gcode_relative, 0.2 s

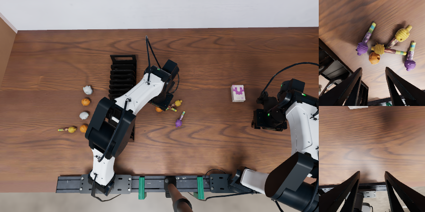R 215 -349 121, 0 0 -100, -11 -99 0, 50. L 324 46 73, 0 1 -100, -48 -87 -1, 49. Camera 19 36 899, 34 1 -94, 0 -100 -1

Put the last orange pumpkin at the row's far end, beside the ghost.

T1 G91 G1 X0.0 Y0.0 Z0.0 A0.0 B0.0 C0.0 S50.2
T2 G91 G1 X0.5 Y-1.2 Z-8.9 A0.0 B0.0 C-0.1 S49.7
